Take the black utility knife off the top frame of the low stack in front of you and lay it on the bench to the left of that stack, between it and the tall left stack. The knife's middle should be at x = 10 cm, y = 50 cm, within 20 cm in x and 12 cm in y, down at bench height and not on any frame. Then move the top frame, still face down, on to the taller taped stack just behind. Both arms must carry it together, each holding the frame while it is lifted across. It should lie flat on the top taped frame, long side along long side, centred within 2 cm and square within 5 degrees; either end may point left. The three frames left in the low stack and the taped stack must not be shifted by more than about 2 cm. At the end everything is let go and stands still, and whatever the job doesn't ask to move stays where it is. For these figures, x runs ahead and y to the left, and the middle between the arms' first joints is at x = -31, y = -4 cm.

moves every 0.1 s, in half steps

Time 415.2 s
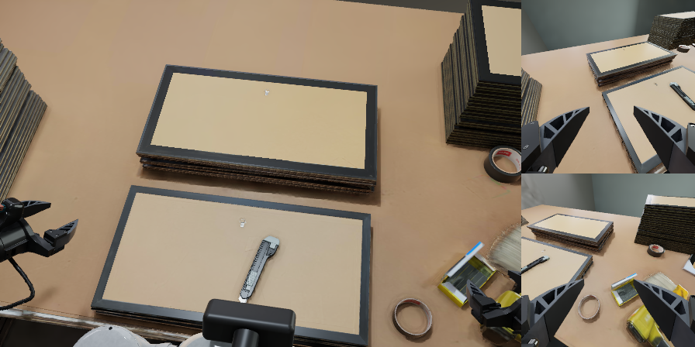C557 R600706330481557580597500522080e582701215 L398705364540558571586503449081e382698246

L524510498496498501500
L549518497493498504500
L581528504487498507500e494482508
L598534514485496508500e481464523
L604544542481500508495
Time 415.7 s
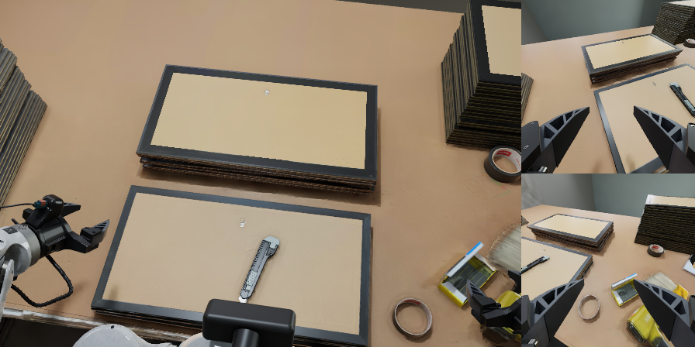C557 R600706330481557580597500522080e582701215 L411710365535565568588502453081e380696247

L598544568481500508495
L608550567479500509494e441420645
L616554559478500509500e455432669
L630560538475500508500e467468693
L640564519473500508500e484546732
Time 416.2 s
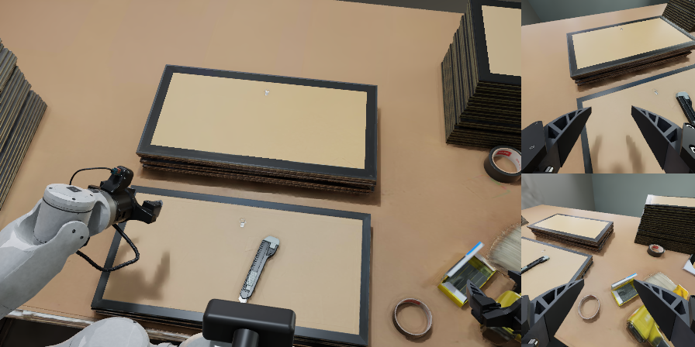C557 R600706330481557580597500522080e582701215 L436720381526577558590502457074e369683284

L646564493473498508500e520632762
L661562477473498506500e559640772
L673564448471498509494e583582754
L681564423468502512494e604498728
L665544404477508518495e614432683
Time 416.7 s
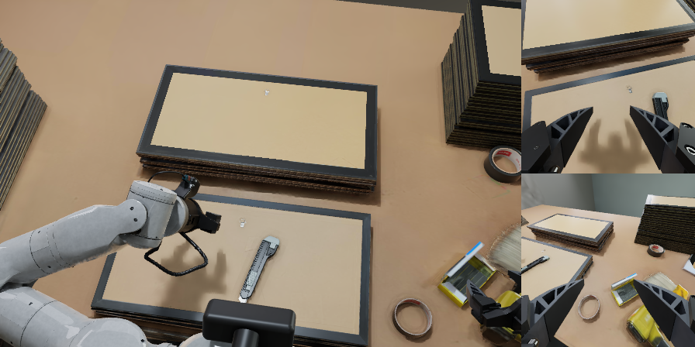C557 R600706330481557580597500522080e582701215 L467733374522588543592495462069e379695327

L632530406486502518500e619402643
L611524413491502514500e620408610
L593520425492502510500
L577520453492502508500
L565522473491502506500e587456537
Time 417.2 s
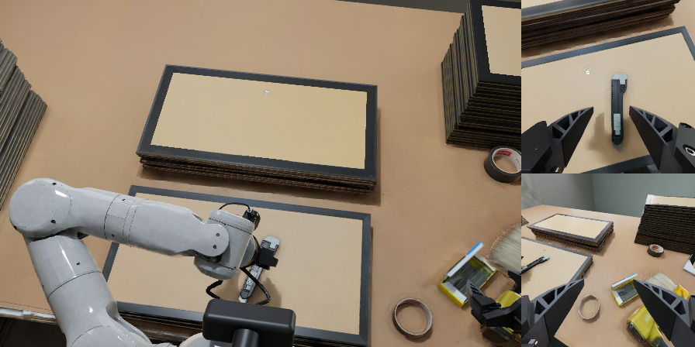C557 R600706330481557580597500522080e582701215 L490739357514593534593500463067e404680351

L537514489495500503500e546464514
L510502500
hold
hold
hold
L500522500500500500491
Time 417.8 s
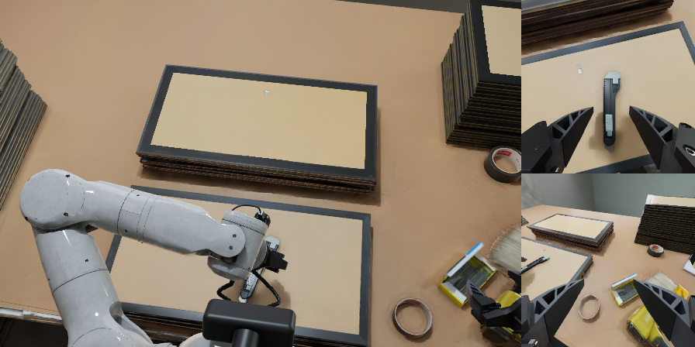C557 R600706330481557580597500522080e582701215 L494741356513594532593500463067e409676353

L500542500500500500491
L497560497498500500486
L499566496498500500491e507498503
L497556495499502502491e508486500
L494536501500502502495
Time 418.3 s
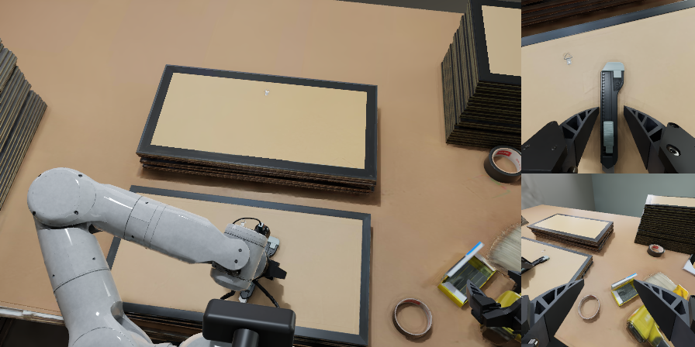C557 R600706330481557580597500522080e582701215 L494754356513594532593500463049e410677354

L498518500500500500460
L500508498500500500460
L500500500500500500466
L500500500500500500474
L500500500500500500474
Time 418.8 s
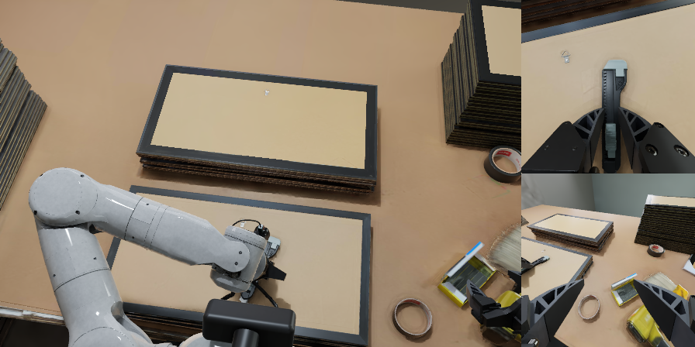C557 R600706330481557580597500522080e582701215 L494756356513594532593500463027e410677353

L500500500500500500474
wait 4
L500478500
L498456500
L476434514
L454426521e436460453
L414448536e397482427
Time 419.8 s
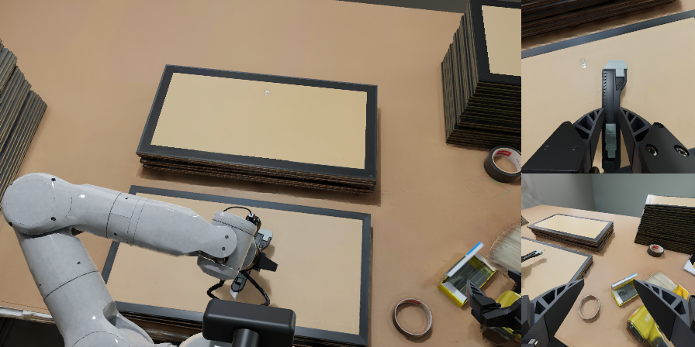C557 R600706330481557580597500522080e582701215 L487744357513594531592500461027e401674346

L386474549
L369496553
L369500553
L366502543e407554374
L364502534e427558369
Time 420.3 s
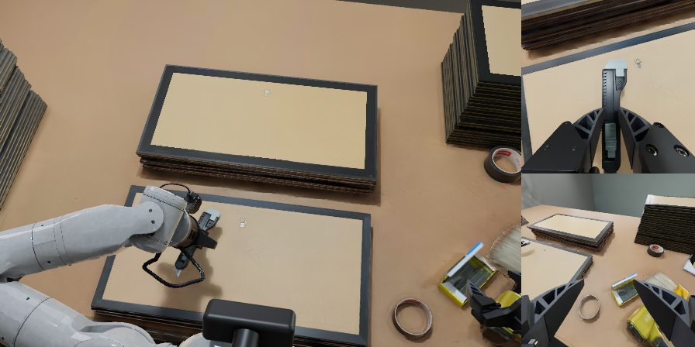C557 R600706330481557580597500522080e582701215 L459743368513594531592501460027e376682323

L365500536501494498490
L365500539501494498490
L372504540503484503490
L426502525502484501490
L477502507
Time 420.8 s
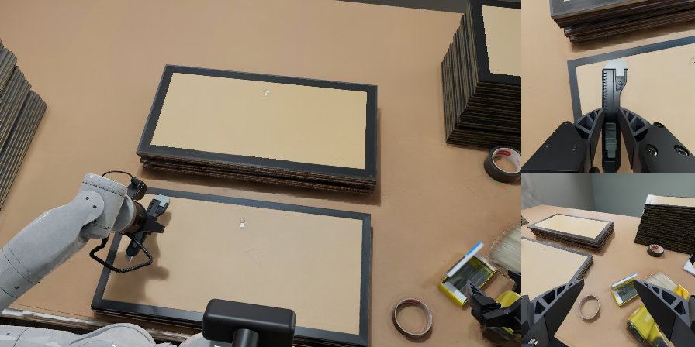C557 R600706330481557580597500522080e582701215 L429744377509594534595502468027e368694301

hold
hold
hold
hold
L472500511500490500490
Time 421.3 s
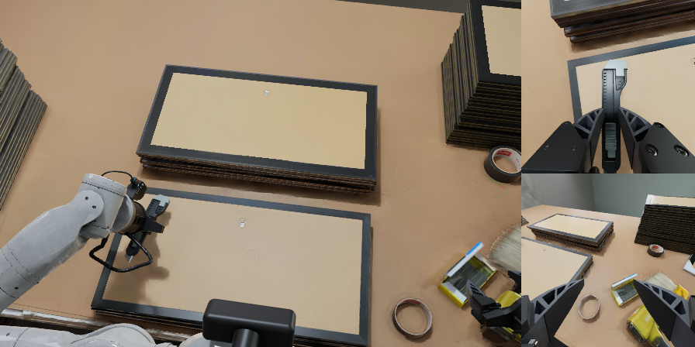C557 R600706330481557580597500522080e582701215 L428744377509594534595502469027e368694300

L445504519500478500490
L415508530500464498490
L397510536500456498490
L380512542500450498490
L377512543500448498490
